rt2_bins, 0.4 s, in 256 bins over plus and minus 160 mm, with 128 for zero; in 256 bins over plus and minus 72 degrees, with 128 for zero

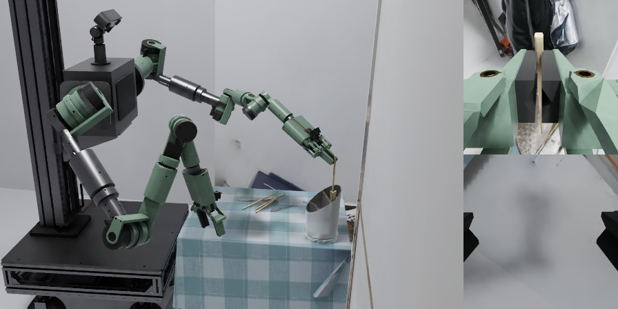R 408 -449 176, 27 1 -96, 61 -78 16, 75. L 761 -108 284, 69 -53 -49, -64 -77 -7, 3. Camera 599 -1777 901, -10 93 -34, 99 10 0

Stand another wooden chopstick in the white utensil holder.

0 128 128 128 128 128 128 0 128 128 78 128 128 128 255
